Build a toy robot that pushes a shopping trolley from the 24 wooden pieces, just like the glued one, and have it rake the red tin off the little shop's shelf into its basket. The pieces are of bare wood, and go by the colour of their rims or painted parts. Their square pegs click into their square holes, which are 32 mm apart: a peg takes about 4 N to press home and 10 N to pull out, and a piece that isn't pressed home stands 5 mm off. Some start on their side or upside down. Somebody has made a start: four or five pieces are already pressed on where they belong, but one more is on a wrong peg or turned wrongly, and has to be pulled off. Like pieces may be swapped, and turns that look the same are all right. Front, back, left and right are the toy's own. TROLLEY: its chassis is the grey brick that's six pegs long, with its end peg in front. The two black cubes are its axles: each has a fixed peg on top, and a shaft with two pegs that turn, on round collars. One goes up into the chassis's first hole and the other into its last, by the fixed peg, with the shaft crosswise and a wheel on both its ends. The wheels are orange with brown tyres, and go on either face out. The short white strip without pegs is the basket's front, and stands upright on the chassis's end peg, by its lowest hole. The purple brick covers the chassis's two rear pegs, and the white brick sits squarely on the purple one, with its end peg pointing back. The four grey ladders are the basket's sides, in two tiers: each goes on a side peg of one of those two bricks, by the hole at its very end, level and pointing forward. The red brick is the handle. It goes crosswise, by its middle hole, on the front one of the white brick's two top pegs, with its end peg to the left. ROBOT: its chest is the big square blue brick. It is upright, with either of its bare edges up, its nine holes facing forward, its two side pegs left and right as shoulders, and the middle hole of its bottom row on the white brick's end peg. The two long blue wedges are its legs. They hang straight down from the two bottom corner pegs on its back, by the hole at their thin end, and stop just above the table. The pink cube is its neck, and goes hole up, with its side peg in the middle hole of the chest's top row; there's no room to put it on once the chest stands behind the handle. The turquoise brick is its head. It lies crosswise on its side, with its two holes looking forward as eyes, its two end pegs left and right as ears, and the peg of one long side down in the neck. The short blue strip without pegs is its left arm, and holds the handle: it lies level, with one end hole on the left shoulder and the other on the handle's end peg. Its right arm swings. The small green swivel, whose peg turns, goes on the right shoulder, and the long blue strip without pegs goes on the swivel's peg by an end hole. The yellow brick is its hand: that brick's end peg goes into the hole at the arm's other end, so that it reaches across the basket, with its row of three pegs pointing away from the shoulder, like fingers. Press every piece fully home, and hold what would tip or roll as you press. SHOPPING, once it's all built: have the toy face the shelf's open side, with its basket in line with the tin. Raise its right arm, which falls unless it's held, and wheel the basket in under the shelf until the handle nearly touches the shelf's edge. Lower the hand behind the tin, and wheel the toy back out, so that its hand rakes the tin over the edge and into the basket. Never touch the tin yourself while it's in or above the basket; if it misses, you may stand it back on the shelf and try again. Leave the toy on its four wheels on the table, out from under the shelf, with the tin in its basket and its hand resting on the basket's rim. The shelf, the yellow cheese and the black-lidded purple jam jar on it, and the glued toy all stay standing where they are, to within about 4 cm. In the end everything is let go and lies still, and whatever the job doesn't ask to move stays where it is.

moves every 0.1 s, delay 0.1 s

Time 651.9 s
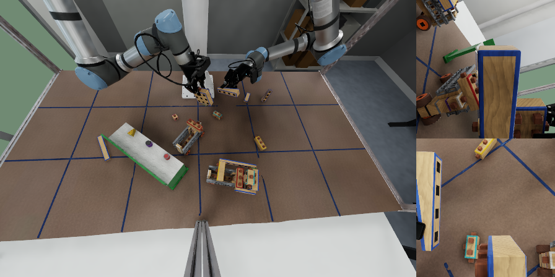C565 R498629379536593496449516416044 L527634388428527436461408505031

R498500499 L491497499
L492497499499499501490
L493497500
L493497500499499501490
L494497500
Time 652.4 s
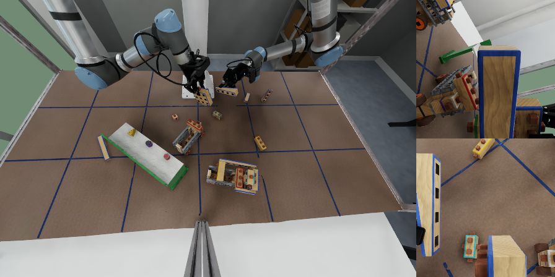C565 R498629379536593495448516416044 L525633388428525435462407505031

L494498500
L495498500500499501490
L495498499
L495499499
L495499499
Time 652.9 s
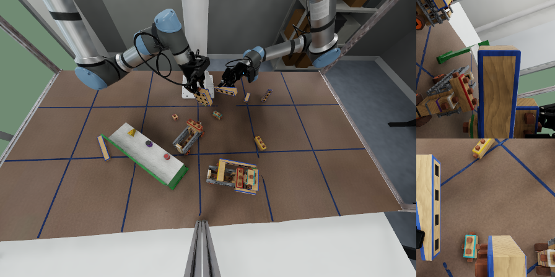C565 R498629379536593495448516416044 L523632388429524434463407505031

L496499500
L496499500499499500490
L496498500
L496498500
L496498500499500501490
